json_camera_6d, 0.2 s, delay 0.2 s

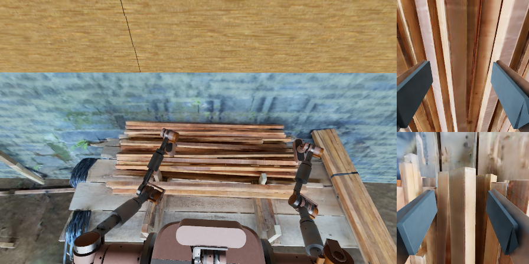R 689 153 1352, 27 24 93, 0 97 -25, 46. L -164 125 1337, 11 42 90, 3 -91 42, 54. Camera 1327, -1 -63 -77
{"right": {"position": [0.689, 0.153, 1.352], "rotation": [0.964, -0.069, -0.256, 0.002, 0.967, -0.253], "gripper": 0.046}, "left": {"position": [-0.164, 0.125, 1.337], "rotation": [-0.993, 0.023, 0.113, 0.026, -0.909, 0.417], "gripper": 0.054}}

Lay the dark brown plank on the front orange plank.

{"right": {"position": [0.693, 0.153, 1.356], "rotation": [0.963, -0.070, -0.259, 0.005, 0.969, -0.246], "gripper": 0.046}, "left": {"position": [-0.161, 0.124, 1.337], "rotation": [-0.993, 0.023, 0.117, 0.028, -0.910, 0.413], "gripper": 0.054}}
